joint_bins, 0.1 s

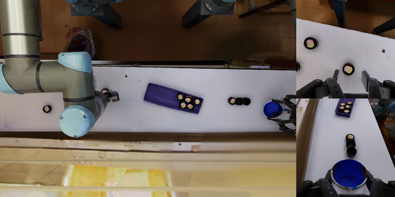R joints -74 -84 81 -73 -123 -65, -463 -443 60, 4 58 -82, 100 -7 0, 63. L joints 272 -100 93 -83 -90 -7, -410 175 53, 0 0 -100, 17 -98 1, 48. Camera -253 1 848, -21 1 -98, 0 -100 -1

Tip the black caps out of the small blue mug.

133 133 126 137 117 139 67 128 128 128 128 128 128 140
